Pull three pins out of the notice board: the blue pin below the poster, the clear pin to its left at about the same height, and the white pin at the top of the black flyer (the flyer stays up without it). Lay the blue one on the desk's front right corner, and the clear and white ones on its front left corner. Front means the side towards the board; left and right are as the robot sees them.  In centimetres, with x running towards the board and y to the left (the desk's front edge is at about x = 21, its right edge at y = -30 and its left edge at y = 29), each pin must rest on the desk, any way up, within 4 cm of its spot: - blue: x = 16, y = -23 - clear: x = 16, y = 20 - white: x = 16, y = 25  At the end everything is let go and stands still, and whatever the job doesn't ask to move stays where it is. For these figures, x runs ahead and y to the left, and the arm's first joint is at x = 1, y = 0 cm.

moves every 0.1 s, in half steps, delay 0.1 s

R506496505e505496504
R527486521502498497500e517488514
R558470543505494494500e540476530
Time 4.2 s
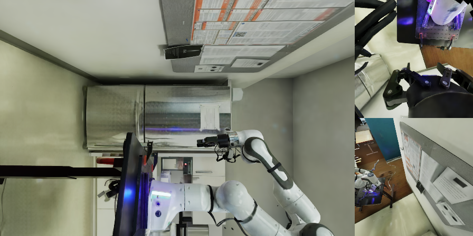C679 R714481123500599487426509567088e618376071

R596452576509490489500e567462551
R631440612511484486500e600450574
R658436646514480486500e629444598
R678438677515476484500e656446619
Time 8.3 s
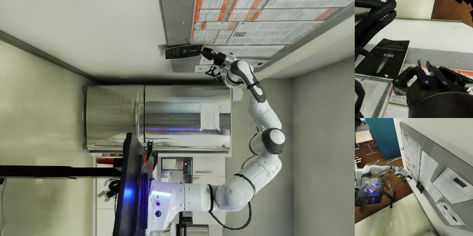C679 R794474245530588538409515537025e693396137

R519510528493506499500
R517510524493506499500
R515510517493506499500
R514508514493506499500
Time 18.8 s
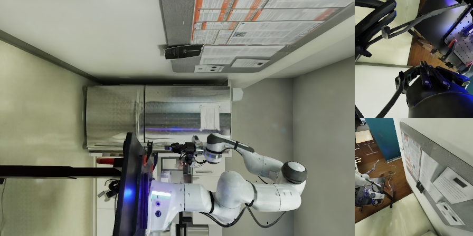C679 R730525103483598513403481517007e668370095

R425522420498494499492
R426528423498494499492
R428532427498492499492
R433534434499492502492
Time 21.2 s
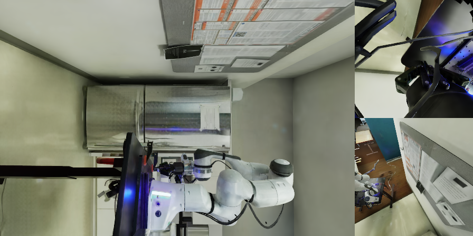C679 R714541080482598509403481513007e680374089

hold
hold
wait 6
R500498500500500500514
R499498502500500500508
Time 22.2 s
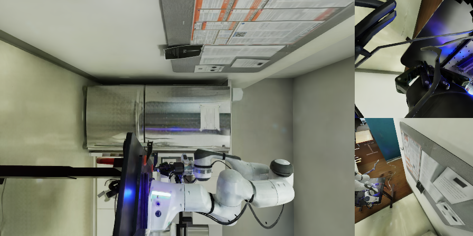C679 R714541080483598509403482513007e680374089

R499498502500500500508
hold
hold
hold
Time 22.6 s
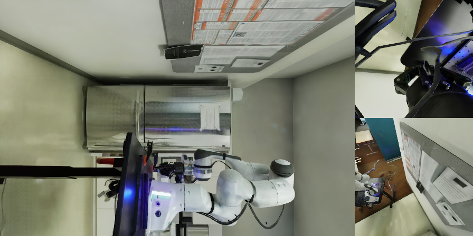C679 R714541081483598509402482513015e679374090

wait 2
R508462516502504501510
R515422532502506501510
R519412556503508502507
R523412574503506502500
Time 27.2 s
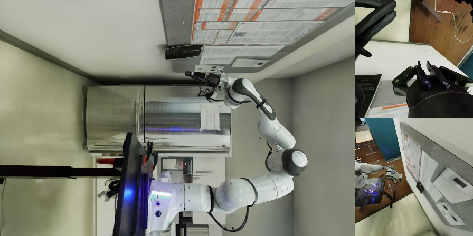C679 R746493216495596527404488527026e678377120

R528502609505510497500
R530502610507510495500
R529504612507510495500
R529504612507510495500
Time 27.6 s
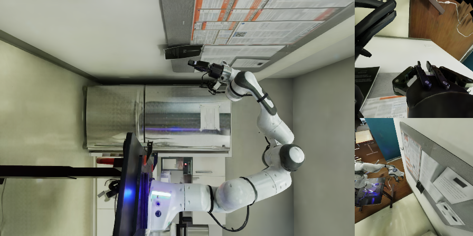C679 R747489230498595531405489529026e681380125

R530504613505510494500
R533504610506512492500
R536506613506512492500
R537506611506512492500
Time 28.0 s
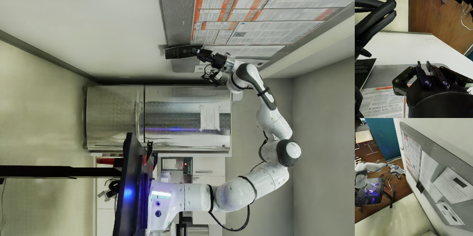C679 R749485245502593536406490532026e683384131

R538508604506512492500
R534514583505510494500
R532518572504508495500
R531518563502508494500
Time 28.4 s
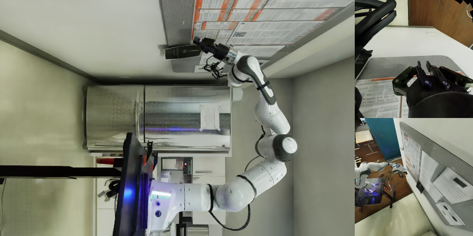C679 R751483258506591540407491535026e685389137

R530518559502508494500
R526518554501508496500
R523520549501508496500
R523522541500506497500
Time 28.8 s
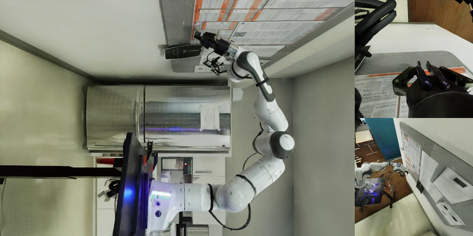C679 R753481263508590542407491537026e686392140

R521522537498506496500
R521522535498506496500
R520522533498506496500
R518524532498506496500
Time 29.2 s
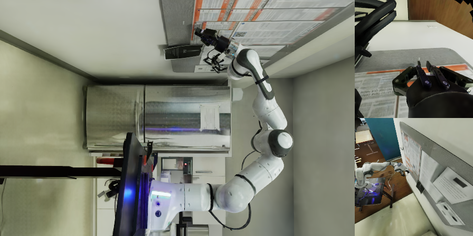C679 R754481267510590543408492538026e687394142

R517524526498506496500
R517526521497504498500
R516526515
R516528512
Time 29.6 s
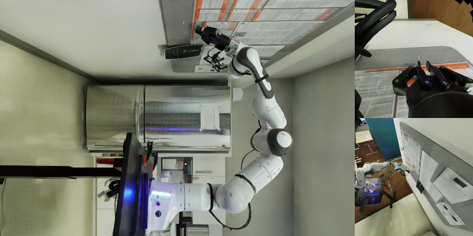C679 R754480269510589544408492538026e687395143

R514528511
R514528511
R511524512
R507516511
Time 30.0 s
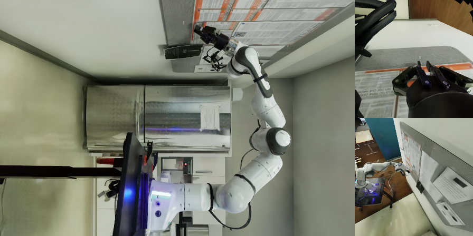C679 R755482270511590543408493539026e687396144

R503508505
hold
R500496497
R499494494
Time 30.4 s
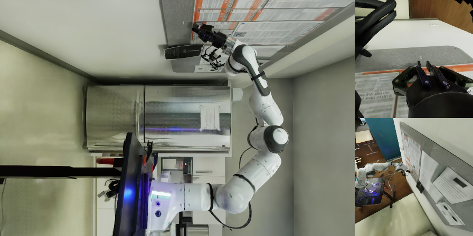C679 R756484271512590542408494540026e688399146

R497496495
R495498493
R495500493
R497498495
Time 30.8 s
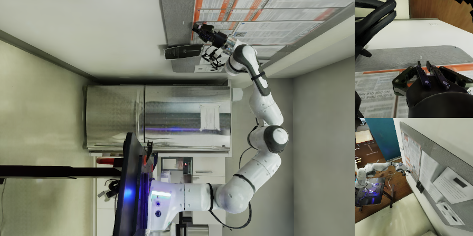C679 R756484271512590542408494540026e688399146

R497498495
R497498495
R497498495
R499520502
R499538507
R500552510
R501548511
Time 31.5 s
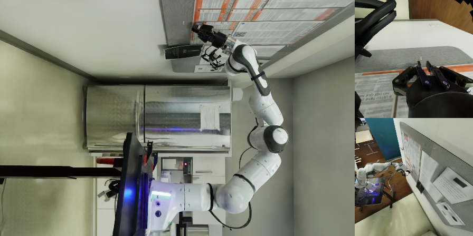C679 R756485271511590542408493540026e688399146

R505546517
R508540519
R510536523505502497500
R511532524507502495500
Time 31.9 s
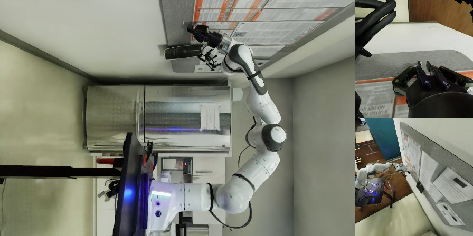C679 R755491270510591540408493539026e689401147

R513530526507502495500
R513528526507502495500
R513526526505502497500
R513526526505500497500
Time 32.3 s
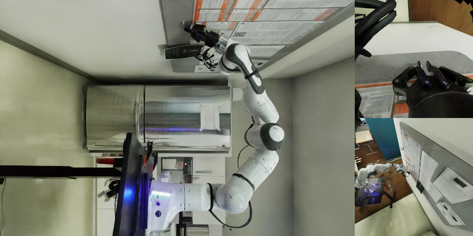C679 R755495271510591540408493540026e689403148

R514520524505500497500
R514514524507500495500
R514510521507500495500
R512508520507500495500
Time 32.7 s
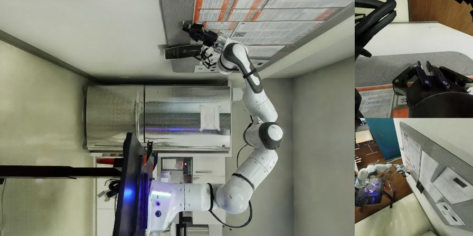C679 R755497272510591540408493540026e690404149

R512508520505500497500
R512508520505500497500
R509508517505500497500
R507508513
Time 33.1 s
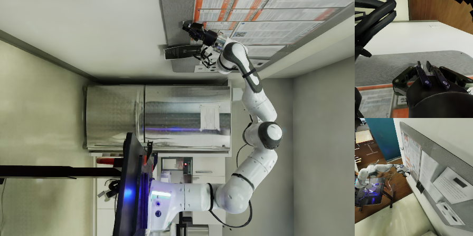C679 R756497273511591541409493540026e690405150

R505504507
hold
hold
R500496497
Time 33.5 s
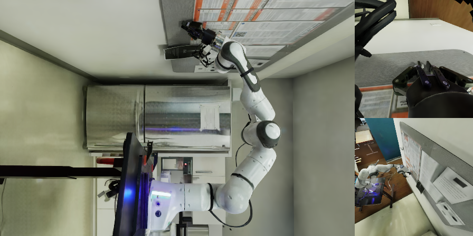C679 R757498275512590542409493540026e690407151

R498498496
R498500496
R498500496
R498500496
R498500496
R498500496
R498500496
R498500496499500502474
R498500496499500502474
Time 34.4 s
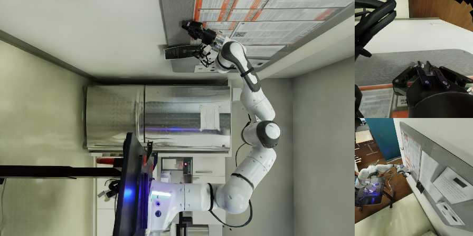C679 R757498275512590542408494540022e690407151

R498500496499500502477
R498500496499500502487
R498500496499500502494
R498500496499500502494
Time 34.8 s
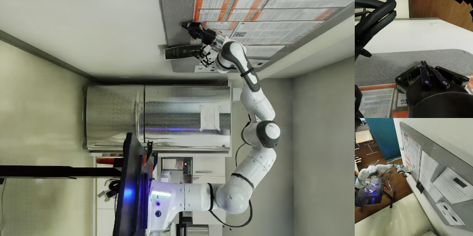C679 R757498275512590542408494540006e690406151

R498500496499500502494
R498500496
R498500496
R498500496
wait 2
R492500481
R485500465
R469502440494506501494
R455504421492510501494
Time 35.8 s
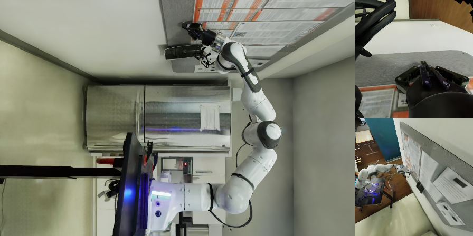C679 R756498272512591541408494540006e690405150

R457498432493510499494
R447496435494514498494
R437500437492518497494
R431504435490518497494
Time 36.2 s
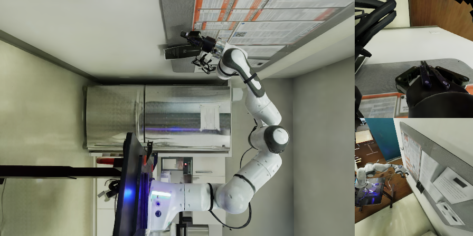C679 R750500262511593535410494543006e686397146

R426508436488518496494
R423508436488518496494
R426508439489518494494
R424508438491518495494
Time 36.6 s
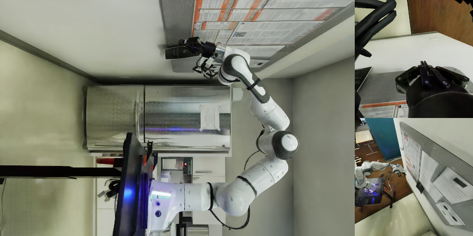C679 R740502253512596526413498549006e679391143

R423508439492518497494
R425508440492518497494
R424508442492516497494
R421508442494516498494
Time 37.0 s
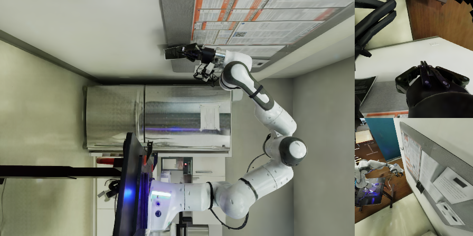C679 R729505243513598518417501556006e673385140

R422508443494516498494
R422508443494516498494
R422508443494516498494
R424508445494514498494
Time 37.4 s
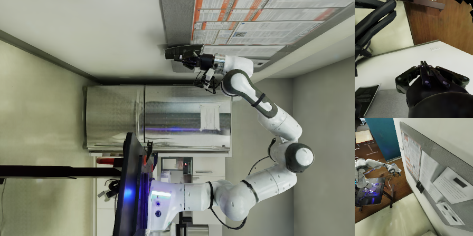C679 R718508234514598511421504561006e668381137

R422508443496514499494
R422506441496514499494
R425506443496514499494
R425506440495514496494
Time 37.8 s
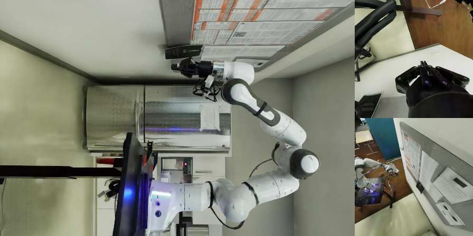C679 R707511225513599506425506565006e663378133

R425506440495514496494
R426506442495514496494
R426504442497514498494
R426504442497514498494
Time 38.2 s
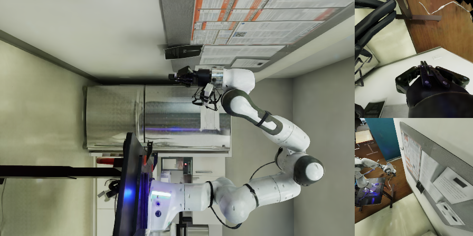C679 R696514216513599500429509570006e660375129

R429504441498512496494
R428504440497512495494
R428504440497512495494
R428504443498512496494
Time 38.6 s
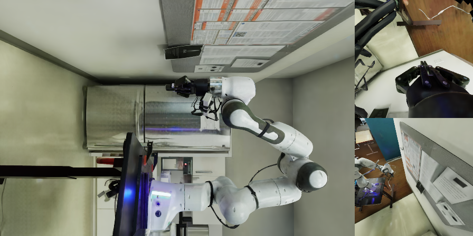C679 R686516206513599495433512573006e657373124

R426504442498512496494
R425504440498512496494
R426502442498512496494
R426504442498512496494
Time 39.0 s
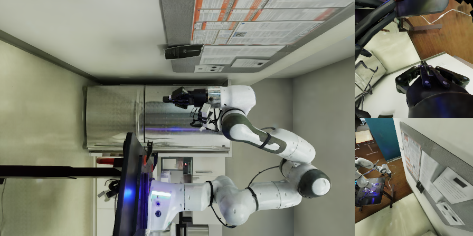C679 R676519196513599491437516576006e654371120

R429504441498512496494
R431506443500512497494
R431508443500512497494
R428510443500512497494
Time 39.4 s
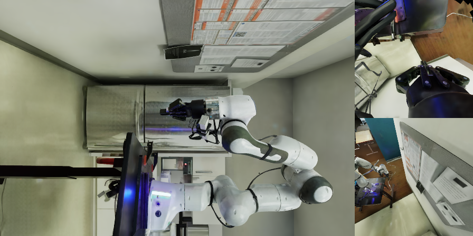C679 R665521184513598485442519579006e651369115

R428510446501512498494
R425512446500514500494
R424516448502514501494
R425518450502514501494
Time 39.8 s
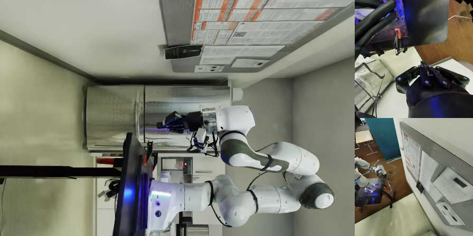C679 R657524175512597482445522581006e649369113

R425524453504514501494
R425530456504514501494
R429532461506512502494
R443524478506510502494
